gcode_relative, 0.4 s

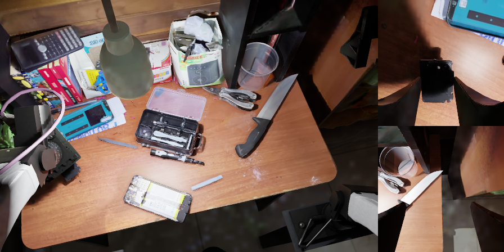R 276 -360 300, 82 -1 -57, -3 -100 -1, 87. L 269 311 41, 44 19 -87, 48 -88 5, 43. Camera -23 57 762, 40 -9 -91, -22 -98 0

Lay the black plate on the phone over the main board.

T2 G91 G1 X-24.3 Y-44.0 Z-0.4 A0.9 B0.0 C-15.6 S31.2
